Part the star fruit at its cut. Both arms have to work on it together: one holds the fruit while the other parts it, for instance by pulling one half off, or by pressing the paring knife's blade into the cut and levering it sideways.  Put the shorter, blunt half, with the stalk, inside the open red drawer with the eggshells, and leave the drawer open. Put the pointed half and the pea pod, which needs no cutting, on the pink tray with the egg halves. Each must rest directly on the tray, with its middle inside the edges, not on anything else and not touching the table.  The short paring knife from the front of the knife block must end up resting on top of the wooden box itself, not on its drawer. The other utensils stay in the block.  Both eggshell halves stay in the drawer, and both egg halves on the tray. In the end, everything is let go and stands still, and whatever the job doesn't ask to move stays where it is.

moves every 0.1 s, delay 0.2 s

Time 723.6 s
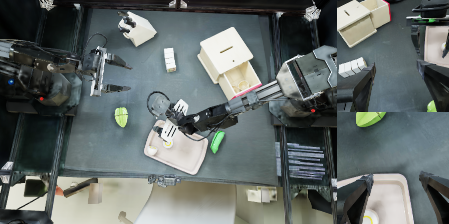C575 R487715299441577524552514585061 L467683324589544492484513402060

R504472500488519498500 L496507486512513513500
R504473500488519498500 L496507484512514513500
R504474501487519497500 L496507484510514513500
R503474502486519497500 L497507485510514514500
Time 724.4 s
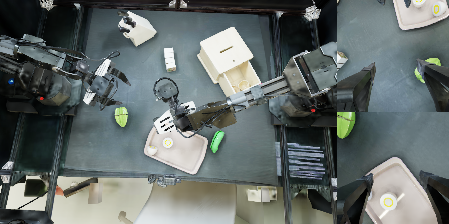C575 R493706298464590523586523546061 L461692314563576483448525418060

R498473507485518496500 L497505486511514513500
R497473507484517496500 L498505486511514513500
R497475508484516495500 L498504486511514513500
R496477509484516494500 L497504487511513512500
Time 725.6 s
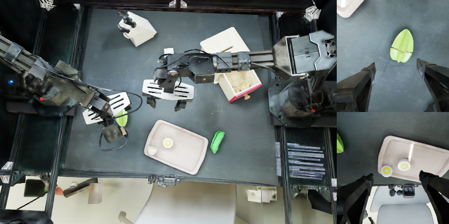C575 R494690303492597477599504484061 L454703301513599506408514464060

R495489505493503499500 L498504488513512510500
R496492503497502501500 L498504489513512510500
R496493503 L498507492511510508500
R497494503 L499508496509508506500
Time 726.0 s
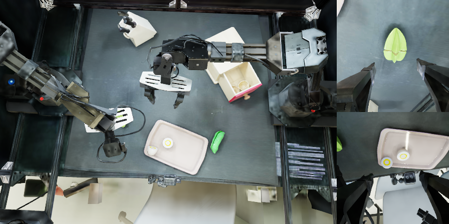C575 R493687304495595468598498480061 L452706298501597523402506481060

R497494503 L500508498506506504500
R497494503 L501506499504504502500
R497494503 L501502498502503501500
R497494503 L502501499
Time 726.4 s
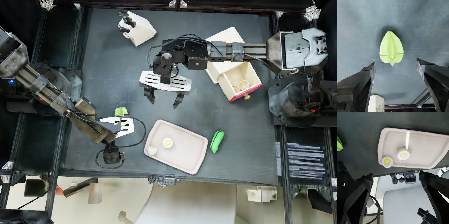C575 R493687304495595468598498479061 L451711297497594533401501489060

R497494503 L502502500
R497494503 L502503501
R497494504 L501504503
R498496503 L499503503
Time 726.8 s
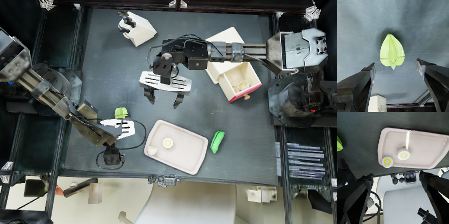C575 R493687304495594468598498479061 L452713297498594534400501490060

R499497502 L499500503
R500498501 L500498502
R499497501 L500497502
R499497501 L500497502
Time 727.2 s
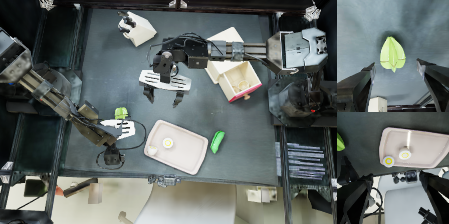C575 R493687305494594467598499478061 L451714297498594534400501491060

R500498501 L500497502
R500498501 L500497502
R499497501 L500497502
R499497501 L500497502
R500498501 L500498501
R500498501 L500497501
R500498501 L500497501
R500498501 L500497501
R500498501 L500498501
R500497501 L500498501
R500497501 L501497500
R500498501 L501497500
L500498501
L500498500
R500498500 L501498500
R500498500 L501498500
L501498500
L501498500
L501498500
L501498500
L501498500
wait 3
L500507503
L500513506500499500500
L501525510
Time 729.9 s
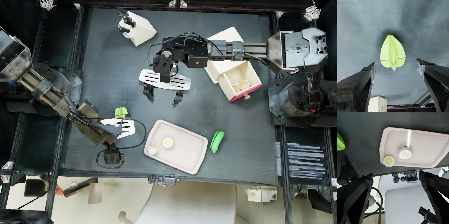C575 R493687305494594467598499478061 L452714297498594533400501491060

L502533513501498501500
L501530512
L499524509
L498516505
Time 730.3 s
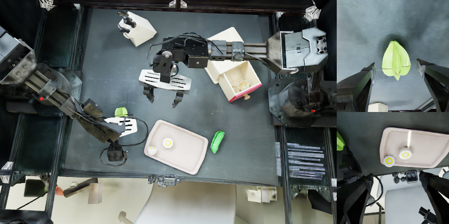C575 R493686305493594467598499478061 L453722301498594533401501490060

L498512504
L498507503
L498505502
L498504502501499501460
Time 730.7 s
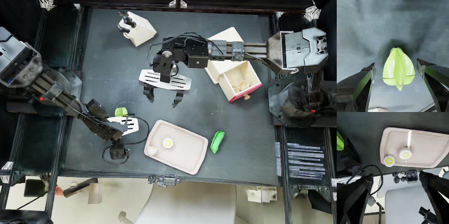C575 R492686305493594467598499478061 L453726302498594533401501490060

L498504502501499501460
L498503501501499500460
L498503501501499500460
L498504502501499501460
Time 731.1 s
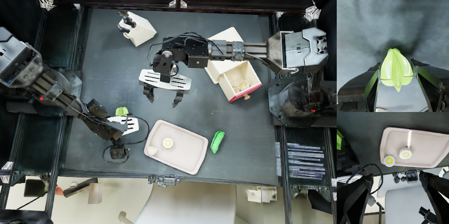C575 R492686305493594467598499478061 L453726302498594533401501489043

L498504501501500501460
L498494501
L498485501
L502472500
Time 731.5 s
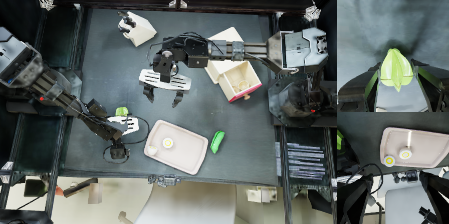C575 R492686305493594467598499478061 L453726302498594533401501489043

L507463497500501499490
L509461497
R500501500 L521470493499504499490
R500504499 L532478490499508499490
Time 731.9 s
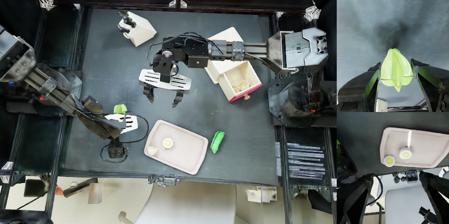C575 R492686305493594467598499478061 L453715302497594535401501490043

R500505498 L538483489499509499490
R500509497 L540491489500509500490
R501513495 L542496489501509500490
R502516494 L542498489501510500490
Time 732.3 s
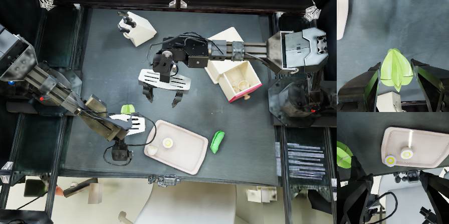C575 R492687305492594467597501478061 L464708298501594533400501501043

R502516494 L540499489501509500490
R503516493 L536499490500508499490
R503515493 L530500492500506499490
R503514492500498498500 L525499493500505499490
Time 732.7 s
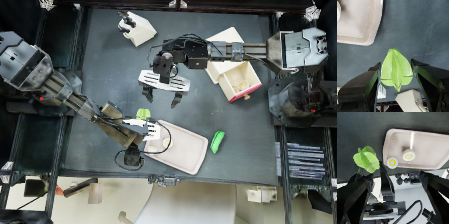C575 R491689305491594468597501476061 L478708294505594534401500513043

R503514492500498498500 L521499494500504499490
R503513493500498497500 L515499496
R503513494500498497500 L512499496500503500490
R503513494500498497500 L512499496
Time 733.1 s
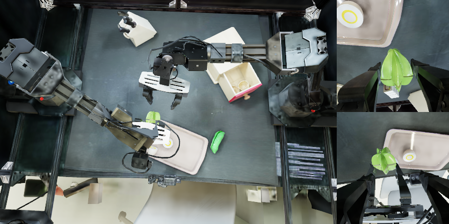C575 R491690304491594468597502476061 L484708292507594533402501518043

R503514494500498497500 L511499497500502499490
R503514494500498497500 L511499497
R503515494500498497500 L511499496500502499490
R503515494500498497500 L511499497
